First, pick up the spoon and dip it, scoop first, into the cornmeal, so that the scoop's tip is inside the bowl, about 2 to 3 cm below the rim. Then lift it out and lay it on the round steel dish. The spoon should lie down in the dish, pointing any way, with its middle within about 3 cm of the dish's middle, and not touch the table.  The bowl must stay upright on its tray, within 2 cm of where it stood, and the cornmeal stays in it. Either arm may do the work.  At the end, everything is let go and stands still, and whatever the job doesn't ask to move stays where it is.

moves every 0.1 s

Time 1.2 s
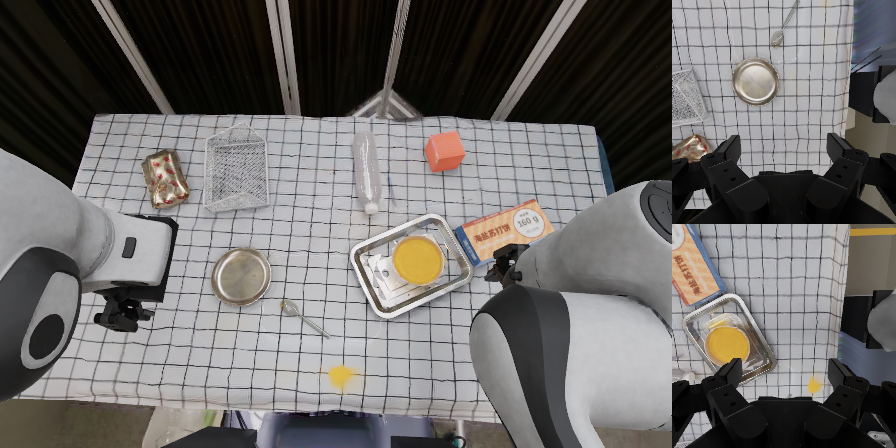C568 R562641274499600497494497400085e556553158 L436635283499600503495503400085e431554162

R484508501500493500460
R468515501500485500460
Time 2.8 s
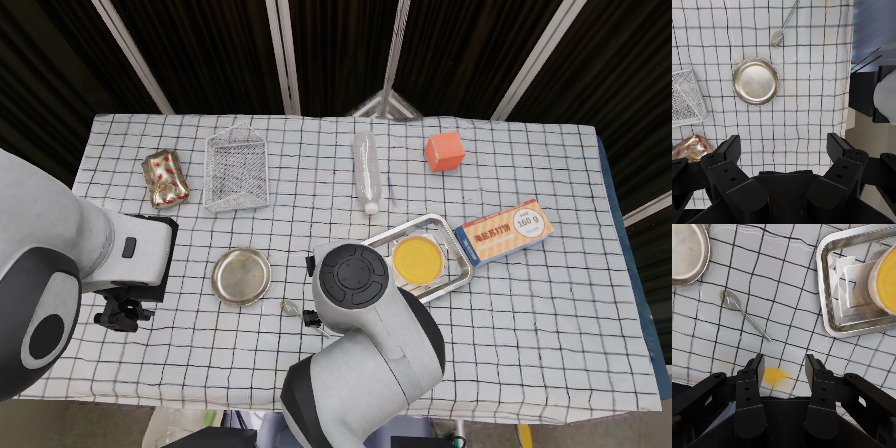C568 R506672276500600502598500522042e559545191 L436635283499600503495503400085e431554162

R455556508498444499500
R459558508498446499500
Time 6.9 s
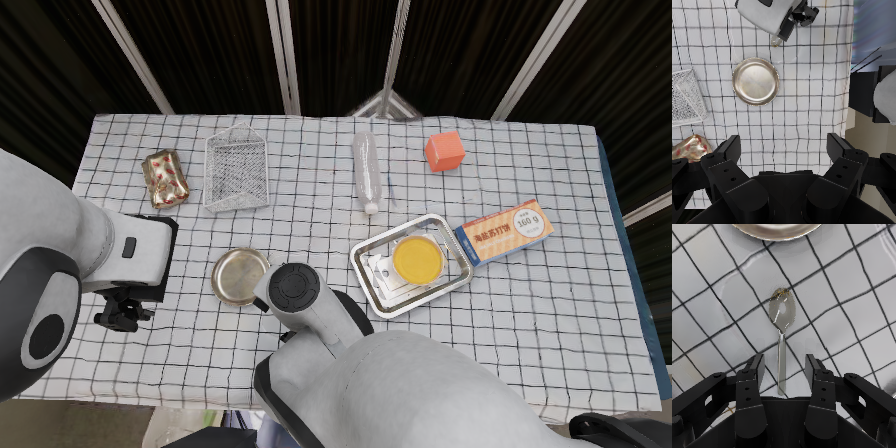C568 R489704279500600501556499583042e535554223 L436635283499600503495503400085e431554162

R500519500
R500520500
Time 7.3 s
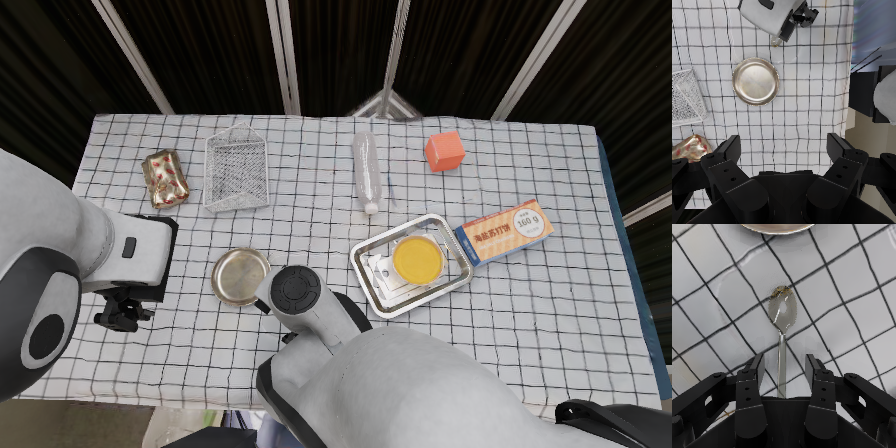C568 R489707278500600501556500583042e534555224 L436635283499600503495503400085e431554162

R499519501
R499518501
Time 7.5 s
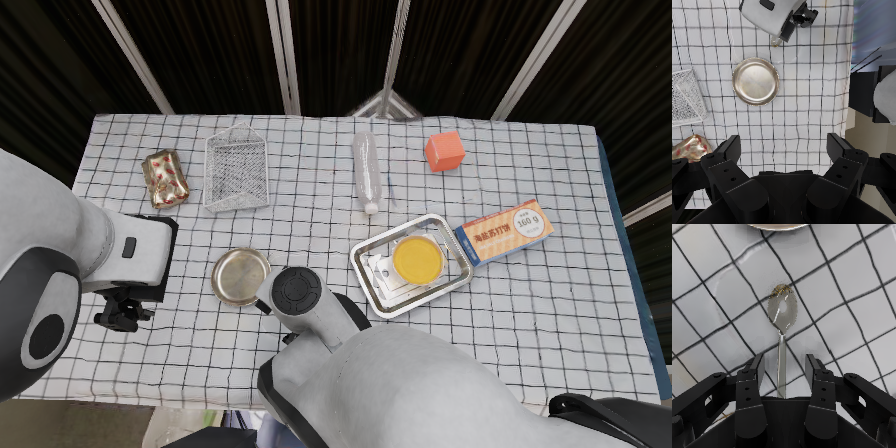C568 R489708278500600501556500583042e533555225 L436635283499600503495503400085e431554162

R498518502
R498517502
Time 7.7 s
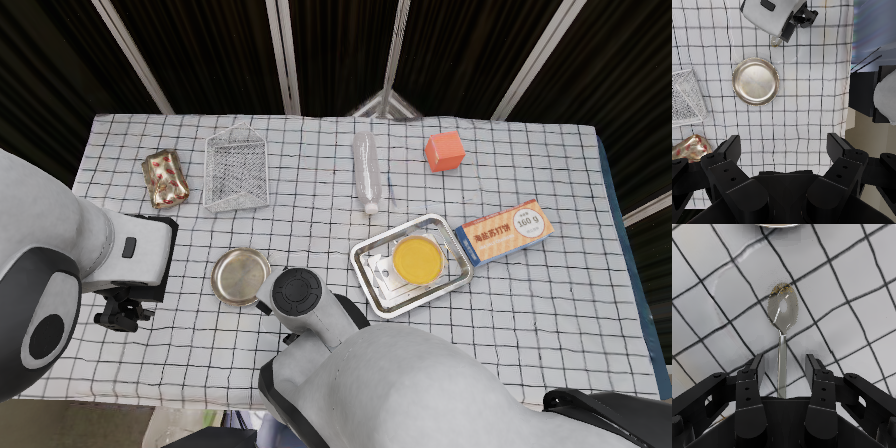C568 R489709278500600501556500583042e533556226 L436635283499600503495503400085e431554162

R498517502
R498518503
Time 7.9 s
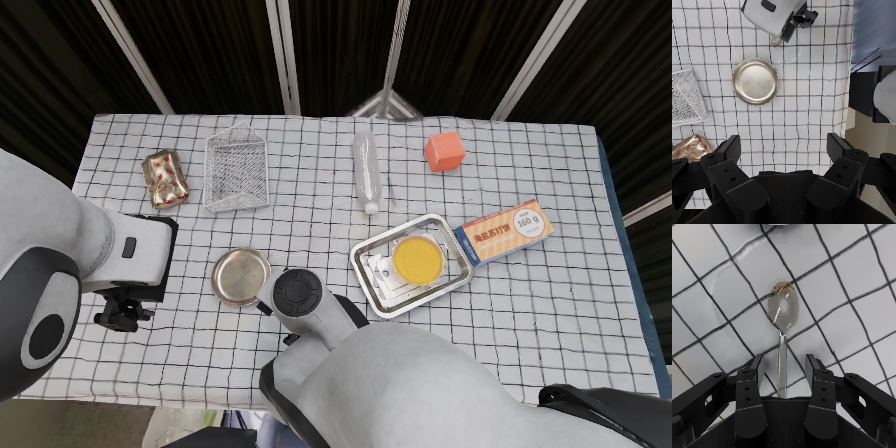C568 R489710278500600501556500583042e533556226 L436635283499600503495503400085e431554162

R498518503
R498518503
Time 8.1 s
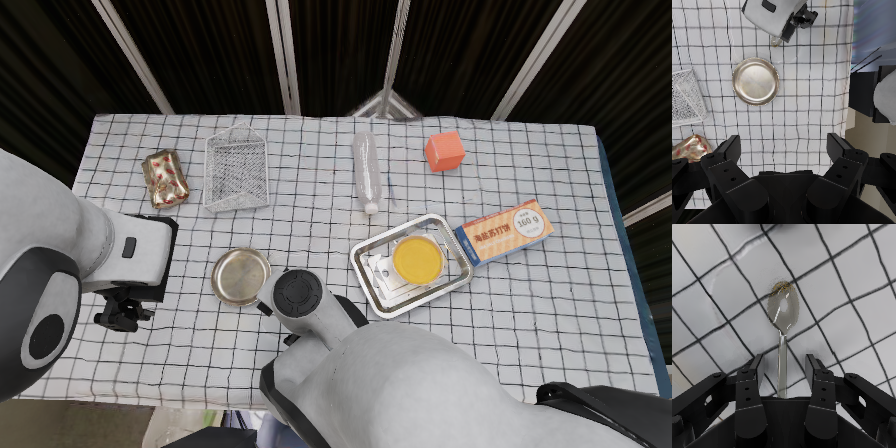C568 R489710278500600501556500583042e532556226 L436635283499600503495503400085e431554162

R500500500
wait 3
R500500500500500500460
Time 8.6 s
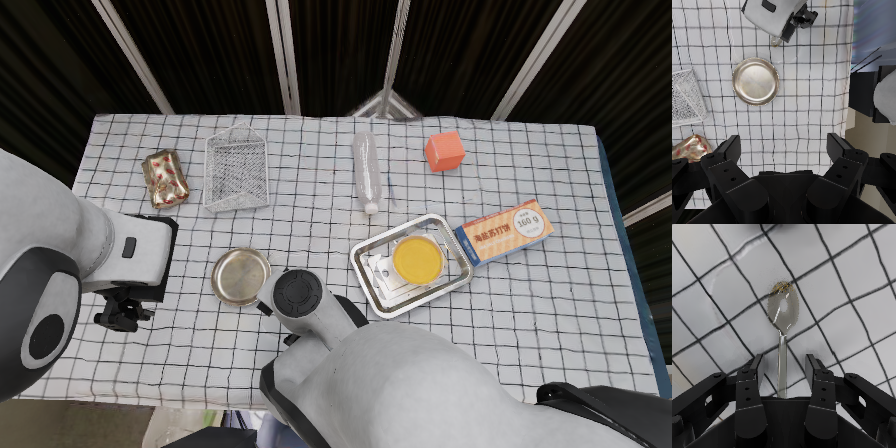C568 R489710278500600501556499583041e532556226 L436635283499600503495503400085e431554162

R500500500500500500460
R500500500500500500460
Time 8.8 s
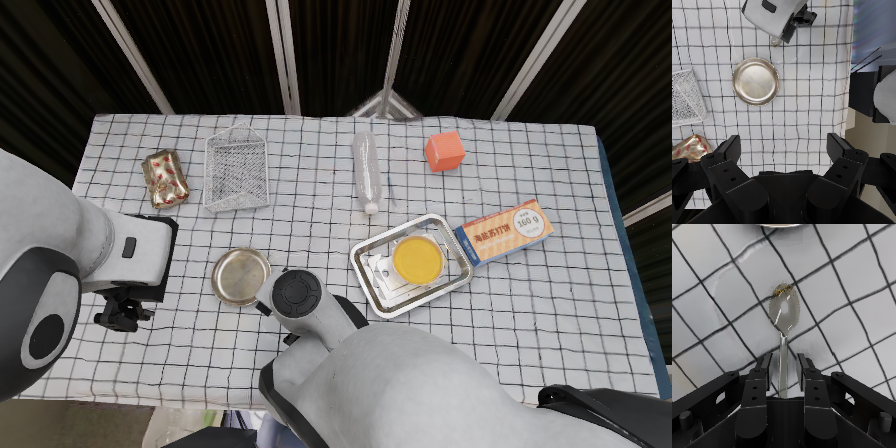C568 R489709278499600501556499583018e533556226 L436635283499600503495503400085e431554162

R502499497500500500475
R502500497499500500490
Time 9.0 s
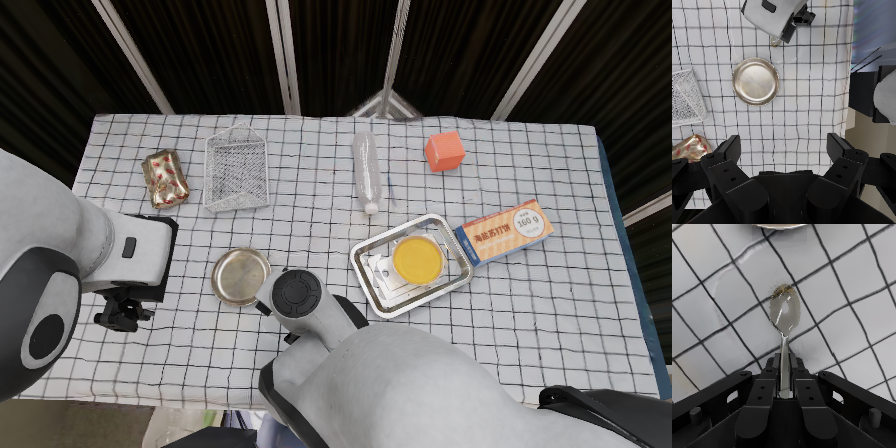C568 R489709278499600501556499583008e533556226 L436635283499600503495503400085e431554162

R502500497499500500492
R502500497499500500492
R502500497499500500492
R502500497
R502500497
R502500497
R502500497
R502493497
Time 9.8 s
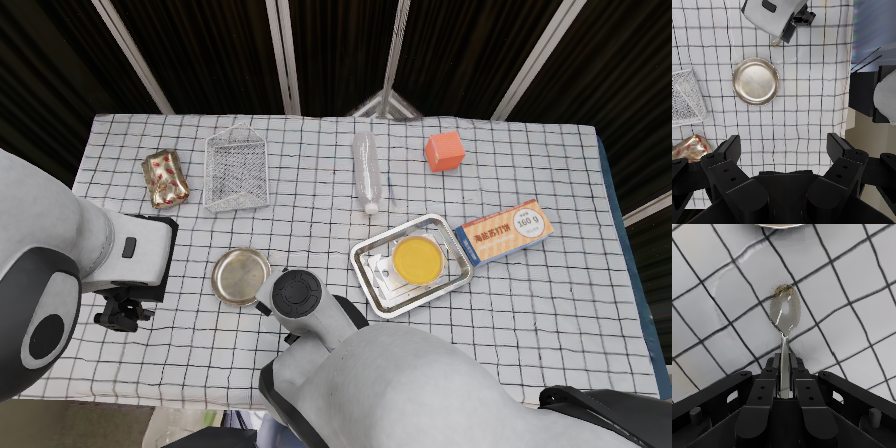C568 R489709278499600501556499583008e533556226 L436635283499600503495503400085e431554162

R502486497
R502470499
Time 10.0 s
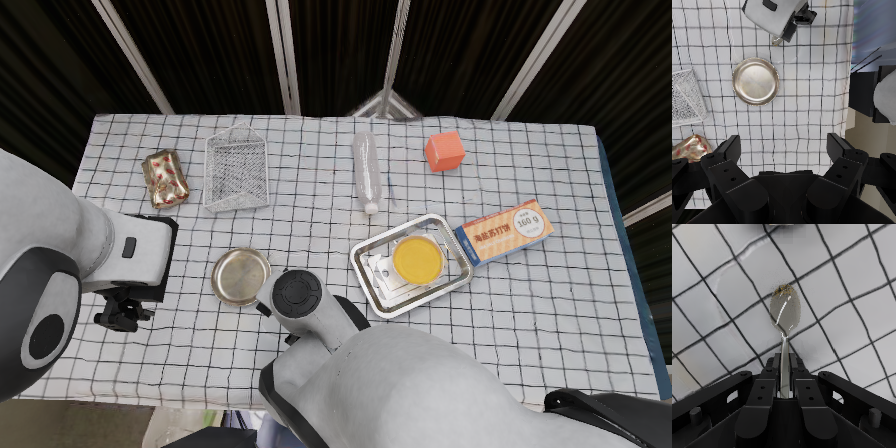C568 R489708277500600500556500583008e534555225 L436635283499600503495503400085e431554162

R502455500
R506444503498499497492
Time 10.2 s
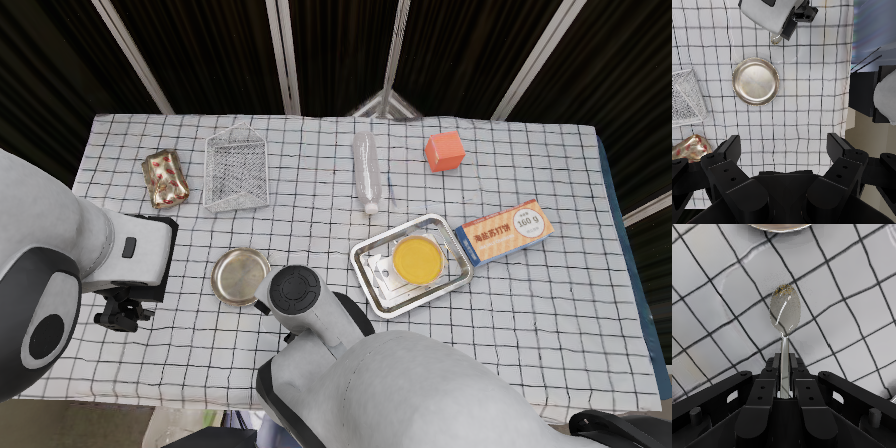C568 R490705277500600500556500583008e536554223 L436635283499600503495503400085e431554162

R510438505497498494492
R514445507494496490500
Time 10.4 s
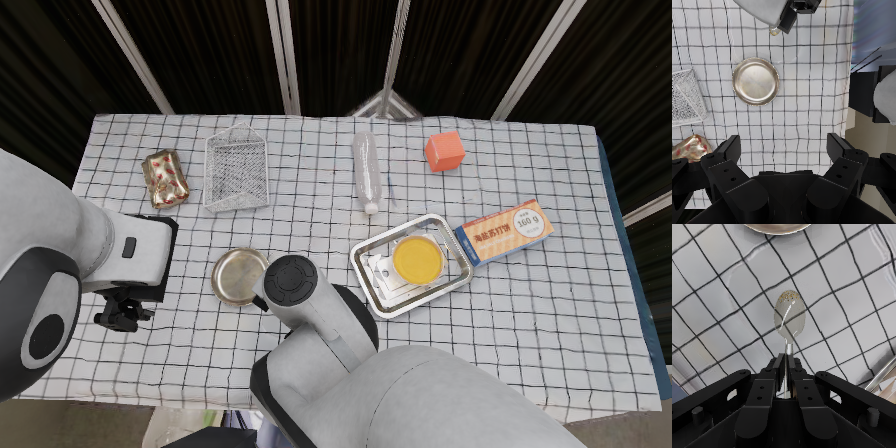C568 R492694277505600497556500583003e541550215 L436635283499600503495503400085e431554162

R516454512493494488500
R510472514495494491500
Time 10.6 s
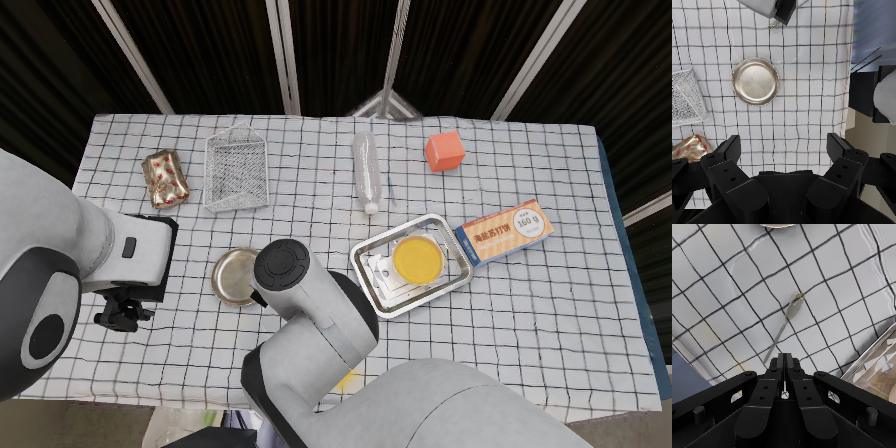C568 R495687277510599494554500584001e544548211 L436635283499600503495503400085e431554162

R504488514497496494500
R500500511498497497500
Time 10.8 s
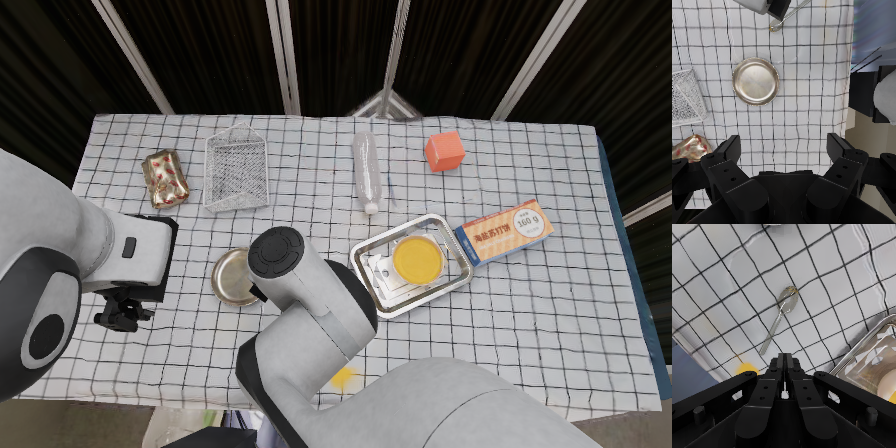C568 R496684278512599492554500584001e545548210 L436635283499600503495503400085e431554162

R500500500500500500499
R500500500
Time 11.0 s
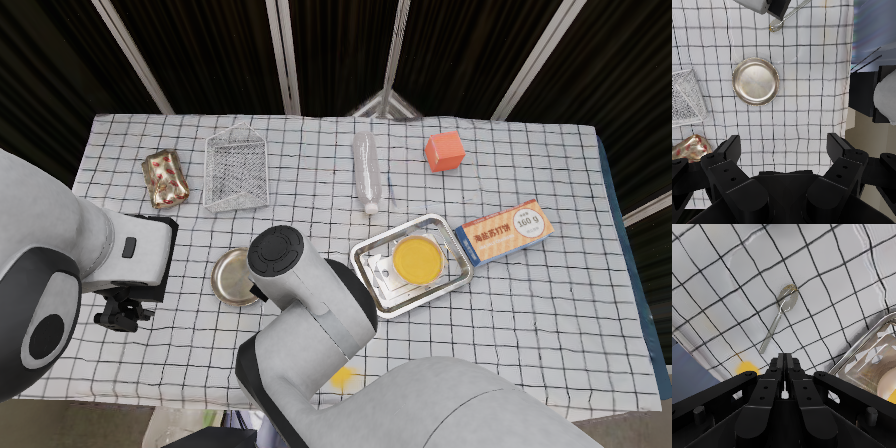C568 R496684278513599492554500584001e545548210 L436635283499600503495503400085e431554162

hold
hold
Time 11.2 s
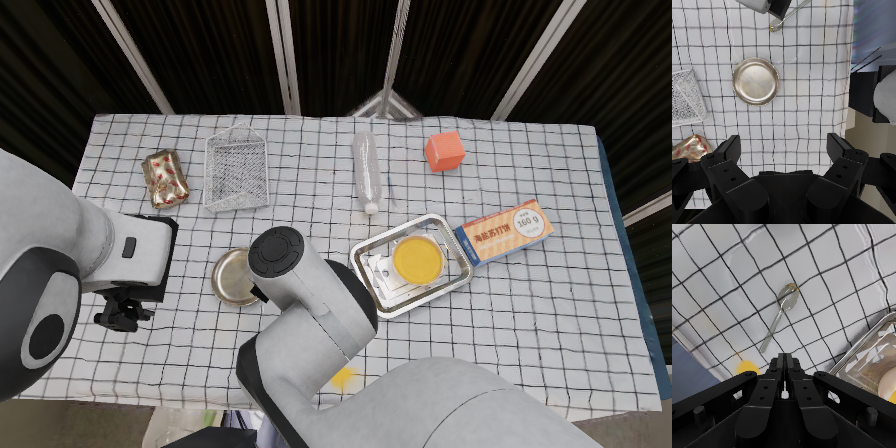C568 R496684277513599492554500584001e545548210 L436635283499600503495503400085e431554162

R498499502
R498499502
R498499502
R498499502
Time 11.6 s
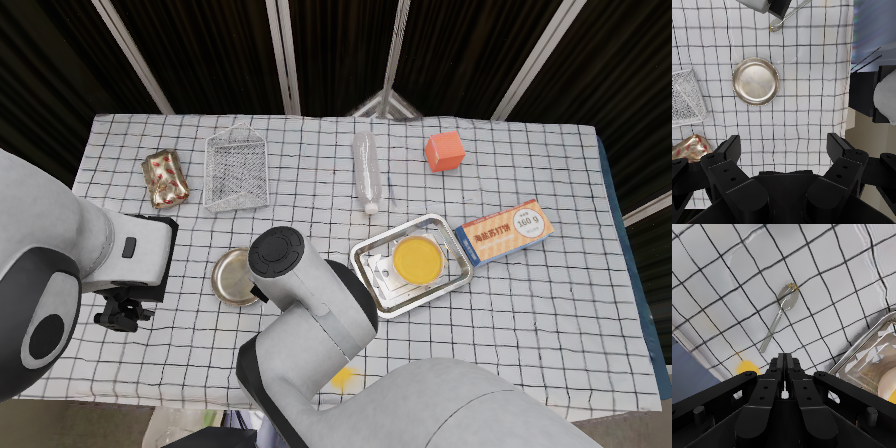C568 R496684277513599492554500584001e545548210 L436635283499600503495503400085e431554162

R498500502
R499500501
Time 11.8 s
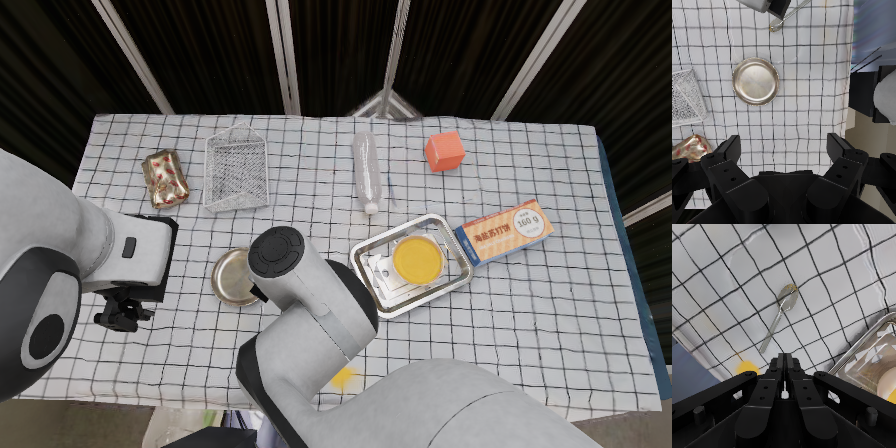C568 R496684278513599492554500584001e545548210 L436635283499600503495503400085e431554162

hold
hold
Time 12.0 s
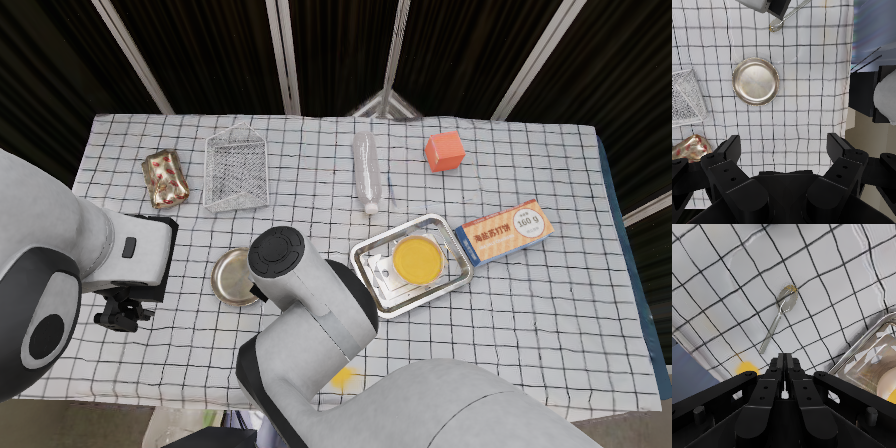C568 R496684278512599492554500584001e545548210 L436635283499600503495503400085e431554162

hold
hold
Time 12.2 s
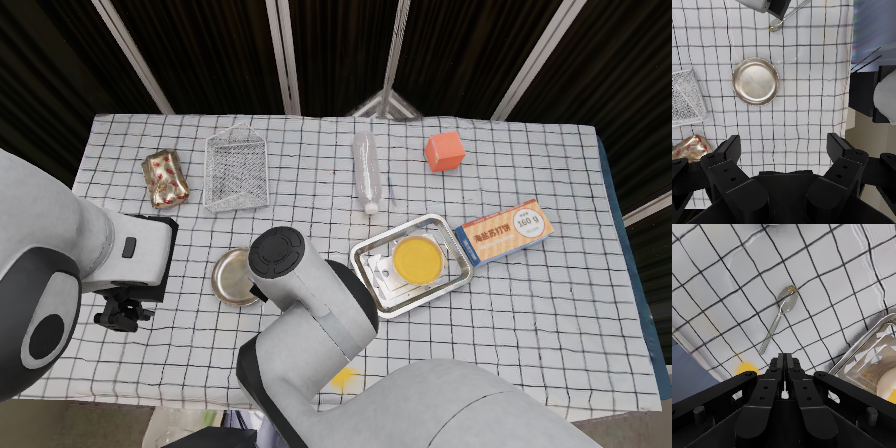C568 R496684278512599493554500584001e545548210 L436635283499600503495503400085e431554162

R497513493501510502540
R494526486503520505540
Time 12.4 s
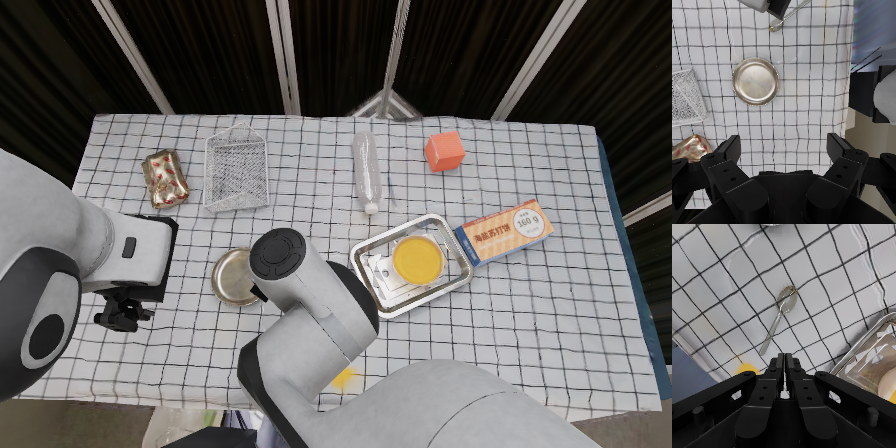C568 R496684278512599493555499584003e545548210 L436635283499600503495503400085e431554162

R493537483505528507539
R494544483506531508527
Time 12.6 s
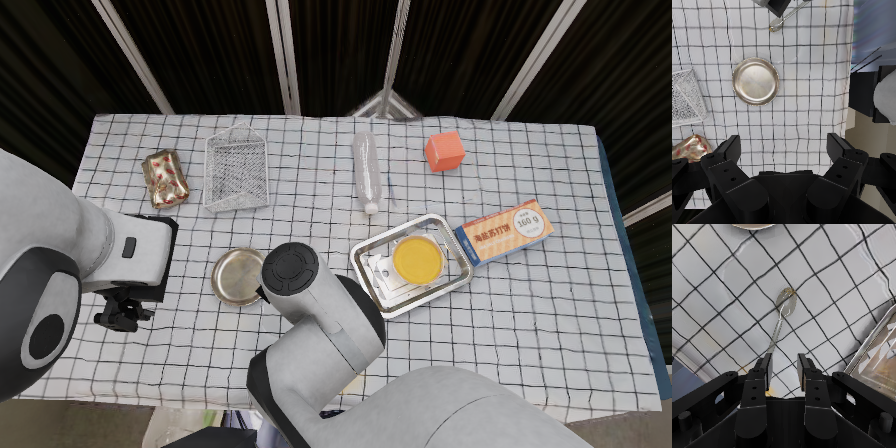C568 R495689276506600496568498573032e545548210 L436635283499600503495503400085e431554162

R494543487505529506516
R493541491503526505500
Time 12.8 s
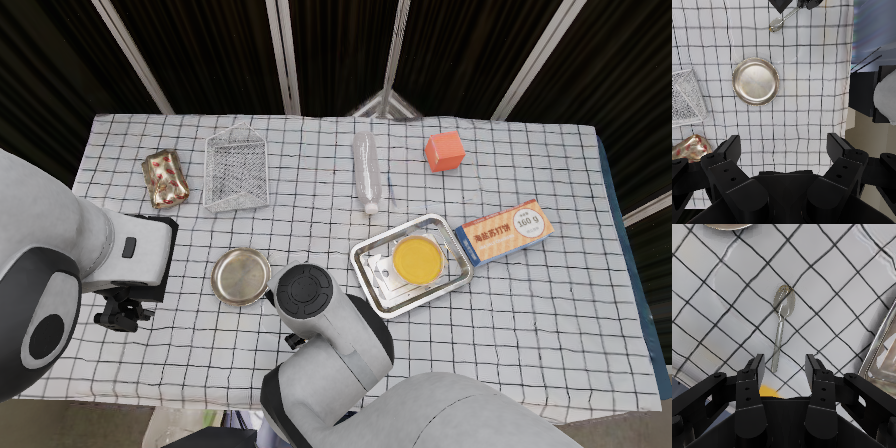C568 R496694274502600500578498562042e544548211 L436635283499600503495503400085e431554162

R492535495501518503500
R491531498500512502500
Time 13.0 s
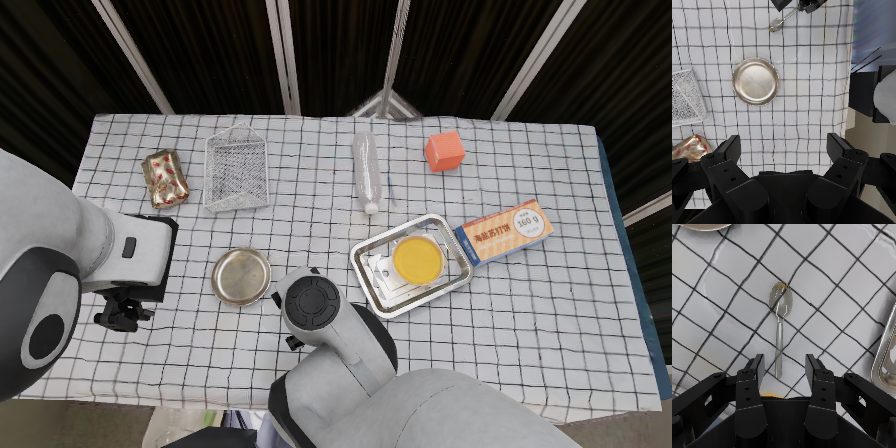C568 R496698273500600501583499555042e543549214 L436635283499600503495503400085e431554162

R491523499499506501500
R492517500499504500500
